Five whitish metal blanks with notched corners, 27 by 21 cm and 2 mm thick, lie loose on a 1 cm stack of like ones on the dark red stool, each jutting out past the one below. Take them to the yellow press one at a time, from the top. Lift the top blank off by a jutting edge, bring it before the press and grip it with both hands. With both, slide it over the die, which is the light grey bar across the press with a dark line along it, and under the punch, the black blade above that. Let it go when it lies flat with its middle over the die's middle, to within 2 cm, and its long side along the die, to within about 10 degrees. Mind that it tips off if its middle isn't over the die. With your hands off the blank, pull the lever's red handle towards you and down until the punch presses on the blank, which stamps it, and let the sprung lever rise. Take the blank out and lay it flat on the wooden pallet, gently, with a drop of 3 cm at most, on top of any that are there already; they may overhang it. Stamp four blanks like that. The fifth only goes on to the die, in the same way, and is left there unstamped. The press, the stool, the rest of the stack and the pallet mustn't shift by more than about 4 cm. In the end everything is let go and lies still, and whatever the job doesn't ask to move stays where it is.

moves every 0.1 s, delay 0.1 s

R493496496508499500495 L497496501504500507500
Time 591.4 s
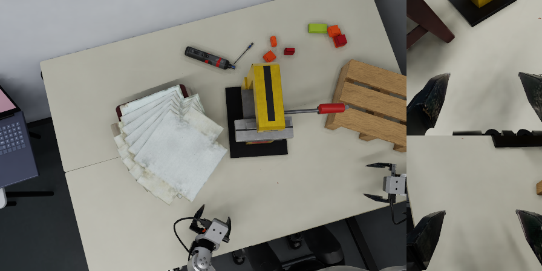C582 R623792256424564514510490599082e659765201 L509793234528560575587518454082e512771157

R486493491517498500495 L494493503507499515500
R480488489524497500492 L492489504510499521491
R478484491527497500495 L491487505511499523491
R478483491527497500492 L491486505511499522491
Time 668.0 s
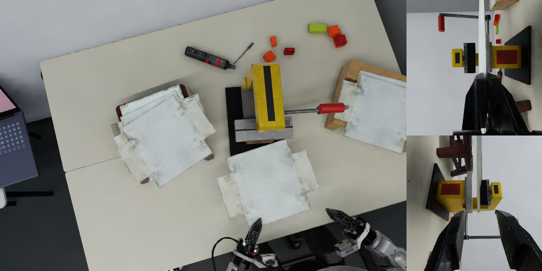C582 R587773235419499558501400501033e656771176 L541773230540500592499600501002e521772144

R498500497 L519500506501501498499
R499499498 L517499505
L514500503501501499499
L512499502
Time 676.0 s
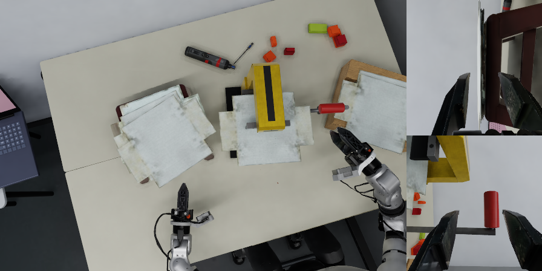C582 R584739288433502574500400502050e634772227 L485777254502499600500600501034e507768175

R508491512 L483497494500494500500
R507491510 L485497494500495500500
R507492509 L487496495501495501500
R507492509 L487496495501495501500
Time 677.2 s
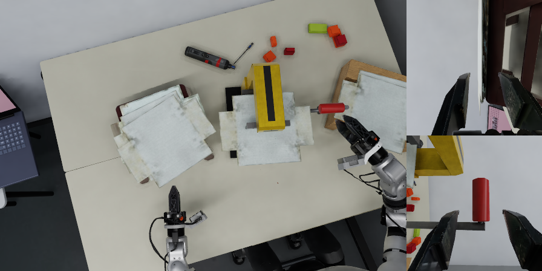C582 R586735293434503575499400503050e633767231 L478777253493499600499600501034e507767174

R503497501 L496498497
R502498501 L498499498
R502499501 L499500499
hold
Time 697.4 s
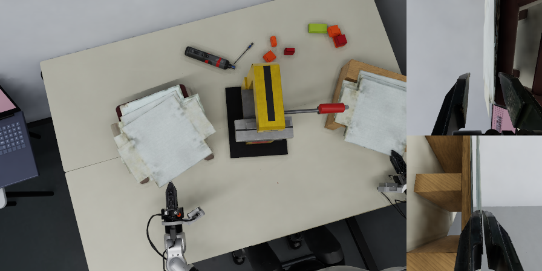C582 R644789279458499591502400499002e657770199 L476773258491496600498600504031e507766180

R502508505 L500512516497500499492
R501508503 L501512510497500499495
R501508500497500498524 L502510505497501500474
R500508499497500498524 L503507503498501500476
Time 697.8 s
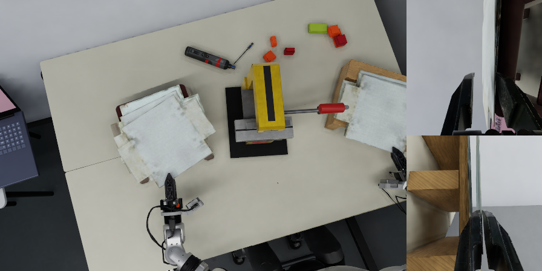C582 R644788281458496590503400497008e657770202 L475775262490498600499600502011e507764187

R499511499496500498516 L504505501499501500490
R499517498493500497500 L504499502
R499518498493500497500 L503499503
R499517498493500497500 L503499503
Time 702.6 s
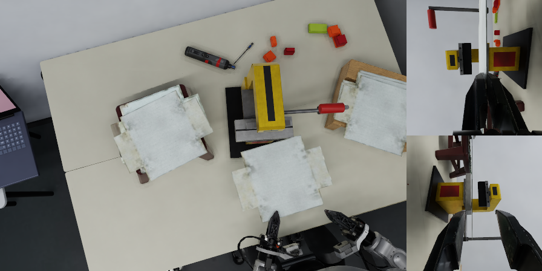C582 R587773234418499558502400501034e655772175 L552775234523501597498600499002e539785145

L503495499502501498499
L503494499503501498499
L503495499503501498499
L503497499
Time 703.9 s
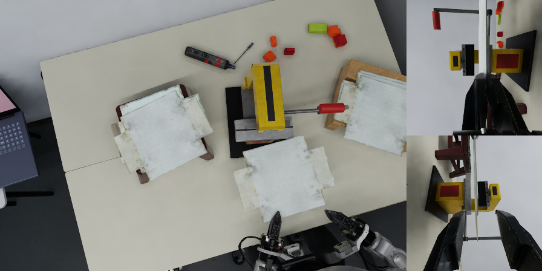C582 R586773235418499558502400501034e653774176 L553774234523498597499600502002e539785145

R478503518499501500492
R479505515498501499492
R485505510498500499492
R489504506
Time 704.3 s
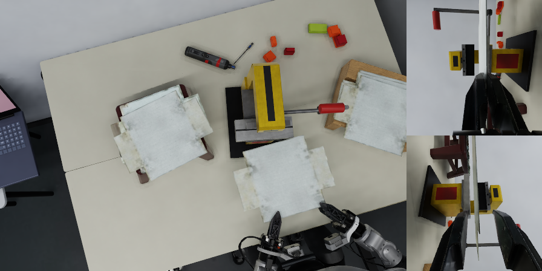C582 R579773241419498558503400500026e649781182 L553774234523498597499600502002e539785145

R495503503499500499475
R497500501500500499476
R498500500500500499490
hold
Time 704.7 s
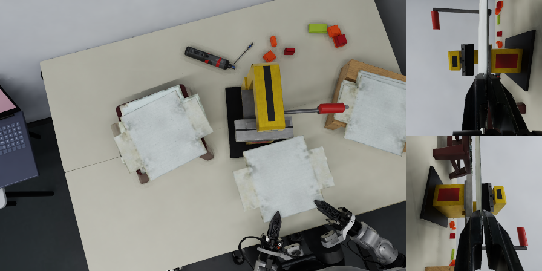C582 R578774241419500558501400502002e648782184 L553774234523499597499600501002e539784145

R499498500
R499498500
R494498510500501500499 L495499512500502500499
R489498520500503500499 L489499523500503500499
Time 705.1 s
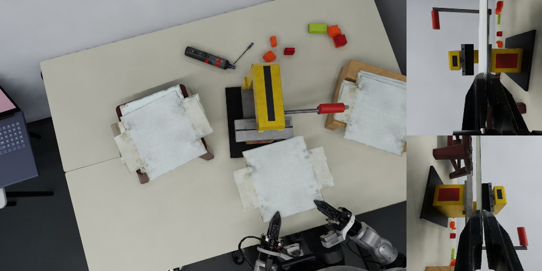C582 R578773242419500559501400501002e646783185 L552773235523498597499600502002e537785148

R485501528500505500499e476518522 L485501533499505500499
R485504530498506500499e474516522 L483505535497506500499
R484505531498505499499 L482505537498506499499
R489504520499503499499 L487504524498504499499
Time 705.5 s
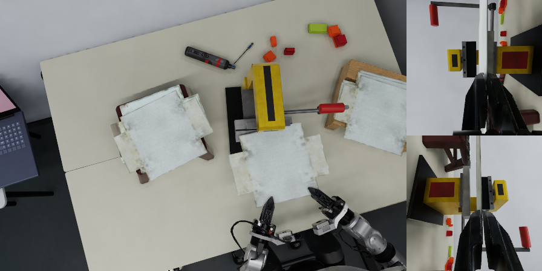C582 R573773253423499564501400500002e639788193 L547773248529497596499600503002e530788160

R488505520499503499499 L487504524498504500499
R486502524500504500499 L485501529499505500499
R483500531500505500499 L481499537500506500499
R487502522500503500499 L485501527499505500499
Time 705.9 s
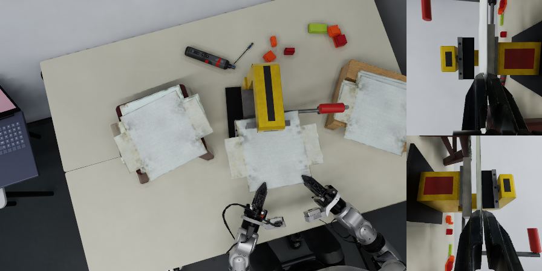C582 R569773262427500568501400501002e633790200 L543773258534498594500600502002e524786171

R487503522500503500499 L485502526499504500499
R485500526500504500499 L484499530500505500499
R486498523501504500499 L485497528500504500499
R489503518 L487502522500504500499
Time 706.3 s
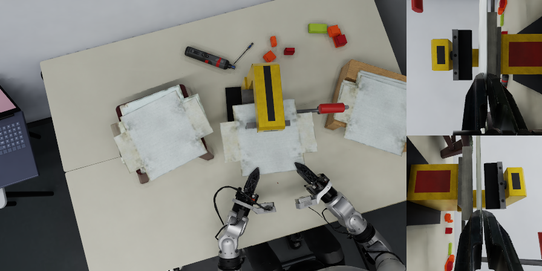C582 R565774270431501572501400502002e627790206 L538774268539499592500600501002e520783181

R490506515501502500499 L488505517500503500499
R492504511 L490503513
R494503506 L492501508
R496501503 L495500504
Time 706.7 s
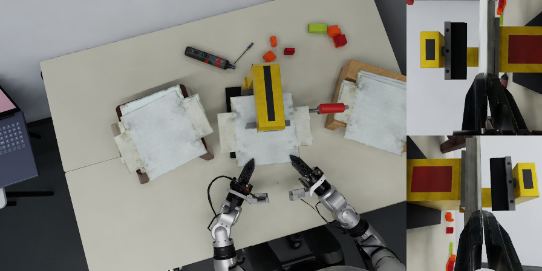C582 R563777274432501574501400501002e624790209 L537777272542498591501600502002e518780186

R497501502 L495500503
R497500501500499500524 L496499502499500501523
R498500500500499500524 L496499502499500501523
R498499500500500500516 L494499503499499502516
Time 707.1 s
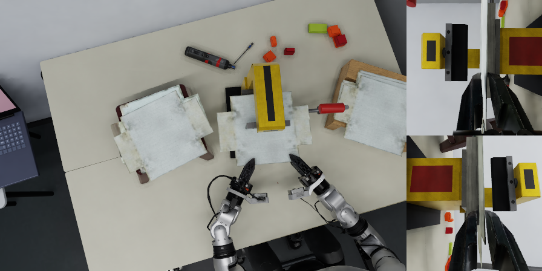C582 R562778274432501574500400501022e624790209 L538777272544497590502600503022e518780187

R498497500 L492500503498498502500
R499497501 L493501502498498502500
R499497501 L494501501
R500498501 L496499501
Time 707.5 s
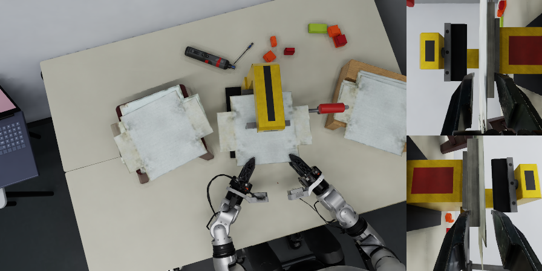C582 R562777274432500573501400501024e624790208 L537777272543498590501600502024e518779187

R506500487500500500506 L490499487500499501508
R512500474500500500506 L484500473500499500508
R510497476 L488498475501500500505
R510491479502500500505 L482495484502497500500
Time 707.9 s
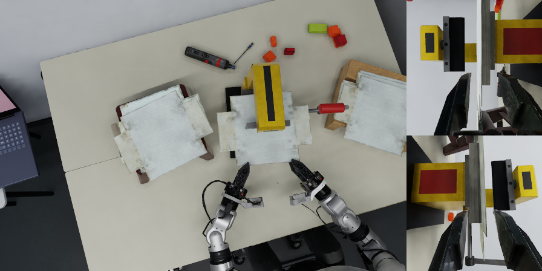C582 R564778268432501573501400502029e626791204 L532778266541500591500600500031e516779182

R512490480501500500505 L472495488501492500500
R515490477 L463498487500489500500
R516479487 L460497490501488499500
R517470497 L458498493501487499500
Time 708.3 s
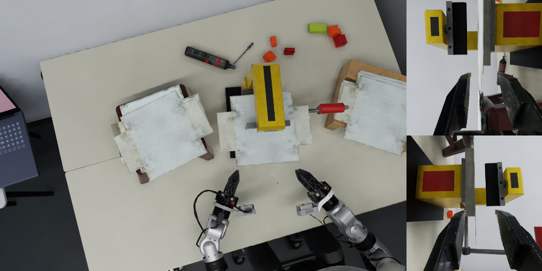C582 R569774262432500573501400501034e630791200 L522777263532499595499600502032e515779177

R520466503 L455500494500485499500
R515475502 L467501495500489500500
R513478509499501500500 L466500494500489500500
R513476517 L462501494500488500500
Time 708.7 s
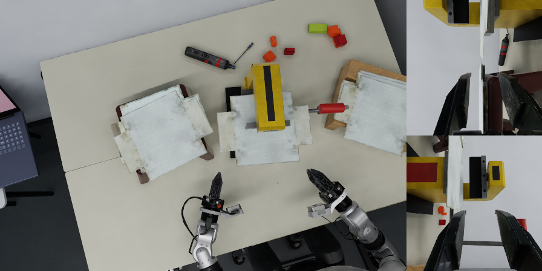C582 R574763263432500573501400500034e633789204 L510776262519498598500600502032e513777175

R515472523 L455502492499485500500
R513482517 L466502494499489500500
R512485521497502500508 L466502494499489501500
R512483525497502499508 L462502493499488501500
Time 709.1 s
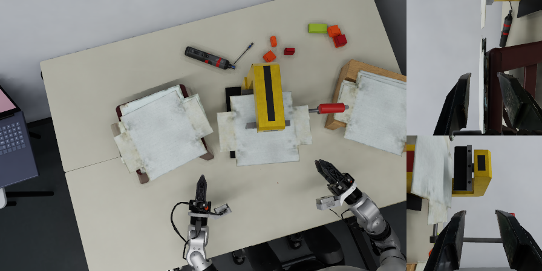C582 R577755269432500573501400500037e633785213 L498777260505498600500600502032e512776174

R514478531498502499505 L455500493500485501500
R512487523497502500500 L466501494500489501500
R512486523497502500505 L466502494499489501500
R512482526498502500505 L462502493499488501500
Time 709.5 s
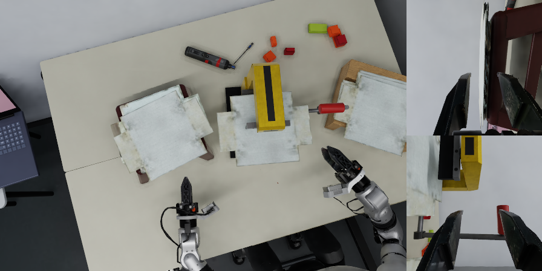C582 R580748277433501574500400502044e633780220 L485777259491498600501600502032e511774175

R514478530 L458501492499486502500
R512486524 L467502493498489501500
R511488520 L481502495498494502500
R510487518 L491502497498497502500
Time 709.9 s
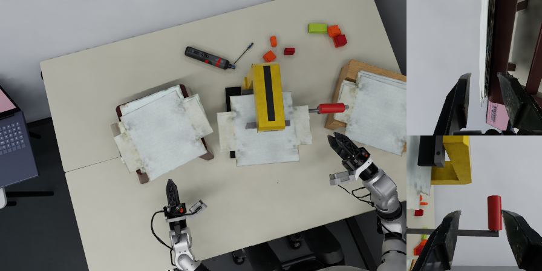C582 R582741285433502575500400502046e633774226 L474777257479498598501600502032e510773177

R510487517 L496502498
R509490515 L498501498
R508491512
R508491510
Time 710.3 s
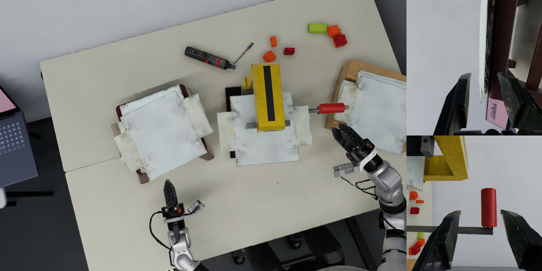C582 R584738290433503575499400503046e633770229 L474777257478498598499600502032e510772177

R508491509 L499502499
R507492509
R507491509
R507491508
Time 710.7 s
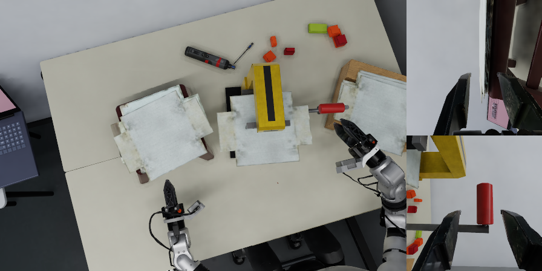C582 R585736292434503575499400503046e633768230 L474777257478499598499600501032e510772177

R506493506
R505495504
R505495502
R505495502
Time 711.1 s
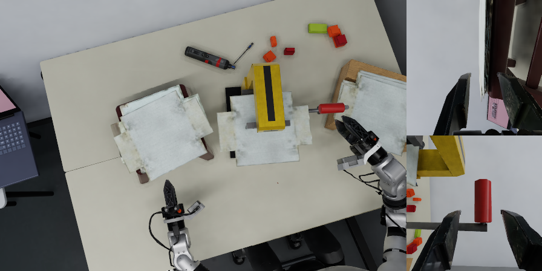C582 R585736293434503575499400504046e633767231 L474777257478499598499600501032e510772177

R504495502
R504495502
R504496501
R503497501
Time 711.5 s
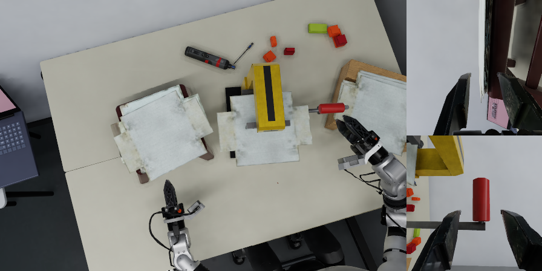C582 R586735294434503575499400503046e633767231 L474777257478499598499600501032e510772177

R501498500
hold
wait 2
R490500511
R480500522
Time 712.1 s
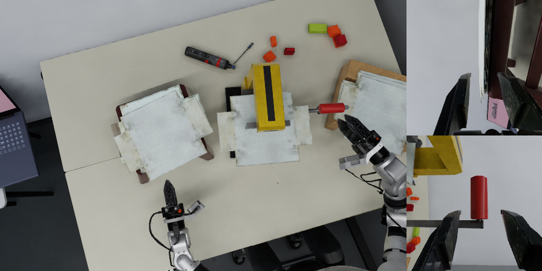C582 R586734294434501575501400502046e632766232 L474777257478499598499600501032e510772177

R482504520
R486510517498501497500
R486507515
R486504514499500498493
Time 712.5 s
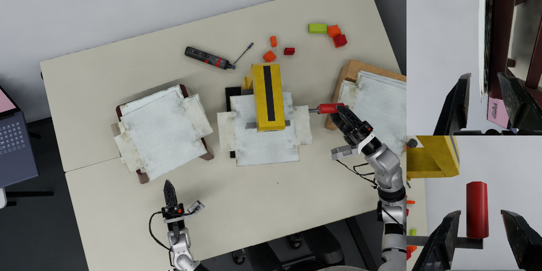C582 R580733301434501575501400503046e628762234 L474777257478499598499600501032e510772177

R489505511499500498493
R494505505499500499460
R496503501500499499460
R497501500501499499474
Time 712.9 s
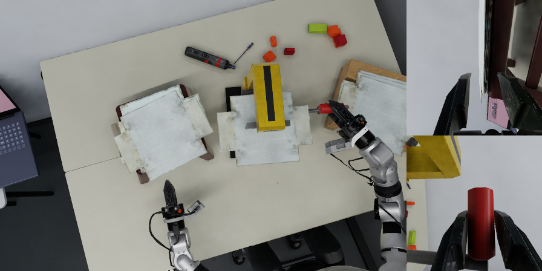C582 R578735304434504575500400505024e626760236 L474777257478499598499600501032e510772177

R497499499501499500477
R497499499501500500477
R497499499501500500477
R498503485
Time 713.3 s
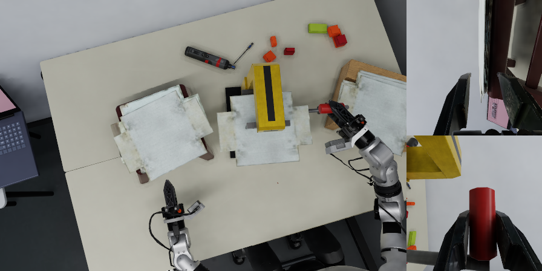C582 R578735304434503575500400504024e626762235 L474777257478499598499600501032e510772177

R499507470
R499506472
R499509471
R499514468
